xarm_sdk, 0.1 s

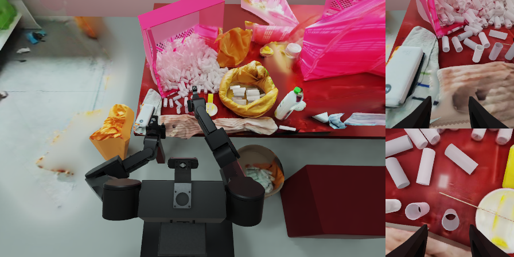R 622 -35 82, 48 10 -87, 18 -98 -1, 45. L 469 161 128, 88 -7 -47, -9 -100 -1, 40. Camera -144 -30 1198, 48 0 -88, 2 -100 0
right.set_servo_cartesian([621.9, -35.2, 82.4, -179.2, -29.4, 9.8])
right.set_gripper_position(382)
left.set_servo_cartesian([468.6, 160.5, 128.0, -179.3, -61.8, -5.5])
left.set_gripper_position(338)

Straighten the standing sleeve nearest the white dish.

right.set_servo_cartesian([624.8, -36.1, 85.4, -179.8, -29.5, 9.7])
right.set_gripper_position(384)
left.set_servo_cartesian([465.7, 161.6, 129.3, -180.2, -62.3, -4.8])
left.set_gripper_position(344)
